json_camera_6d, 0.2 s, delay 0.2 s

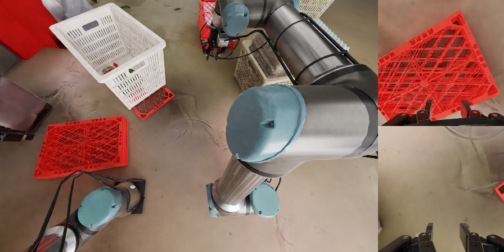R 121 -363 680, -5 30 95, -100 6 -7, 43. L -645 36 504, 11 23 97, -94 -29 17, 45. Camera 756, 3 -40 -91
{"right": {"position": [0.121, -0.363, 0.680], "rotation": [0.077, 0.953, -0.294, -0.996, 0.058, -0.072], "gripper": 0.043}, "left": {"position": [-0.645, 0.036, 0.504], "rotation": [-0.315, 0.932, -0.182, -0.943, -0.286, 0.170], "gripper": 0.045}}

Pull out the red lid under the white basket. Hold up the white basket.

{"right": {"position": [0.006, -0.291, 0.718], "rotation": [-0.226, 0.918, -0.327, -0.973, -0.228, 0.033], "gripper": 0.042}, "left": {"position": [-0.562, -0.064, 0.451], "rotation": [-0.604, 0.797, 0.018, -0.768, -0.588, 0.254], "gripper": 0.051}}
